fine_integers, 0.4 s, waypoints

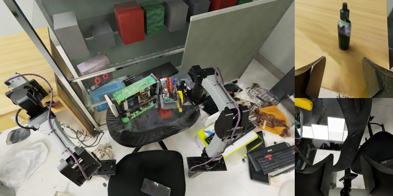R 285 -224 162, 2 0 -100, -90 -44 -2, 50. L 283 571 352, 78 63 -3, 63 -78 1, 67. Camera -184 8 929, 57 0 -82, -3 -100 -2
28516,-22358,16168,-26593,16492,-262,4989,28316,57097,35238,-18612,-6704,-18064,6716

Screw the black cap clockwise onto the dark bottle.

done
